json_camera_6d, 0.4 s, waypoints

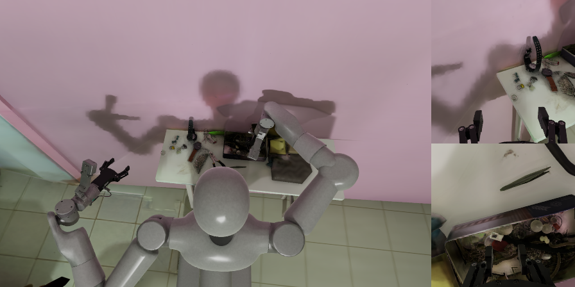R 181 24 1275, -14 54 83, -95 -31 4, 32. L -394 90 1061, 42 -58 70, 90 38 -22, 71. Camera 1206, 2 -50 -87
{"right": {"position": [0.181, 0.024, 1.275], "rotation": [-0.275, 0.784, -0.556, -0.951, -0.305, 0.041], "gripper": 0.032}, "left": {"position": [-0.394, 0.090, 1.061], "rotation": [0.137, -0.720, -0.681, 0.898, 0.381, -0.222], "gripper": 0.071}}

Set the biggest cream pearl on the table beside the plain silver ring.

{"right": {"position": [0.170, 0.026, 1.282], "rotation": [-0.089, 0.845, -0.527, -0.996, -0.087, 0.028], "gripper": 0.031}, "left": {"position": [-0.394, 0.090, 1.061], "rotation": [0.137, -0.720, -0.681, 0.898, 0.381, -0.222], "gripper": 0.071}}
